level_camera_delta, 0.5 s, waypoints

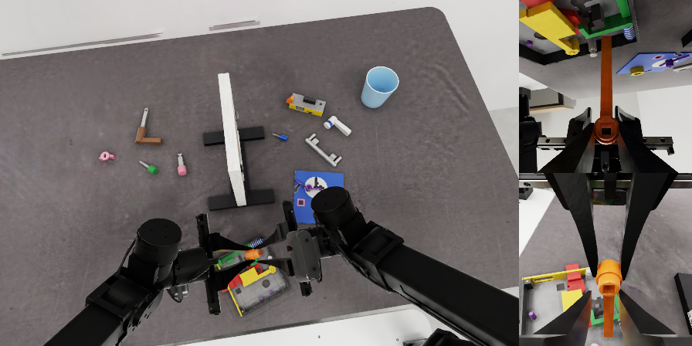R -2 657 80, -87 48 -11, -20 -12 97, 21. L -32 638 75, 83 51 22, -18 -13 98, 20. Camera 747, -1 94 35, 100 1 0

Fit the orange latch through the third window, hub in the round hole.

R491505502500501500498 L500500500500500500480
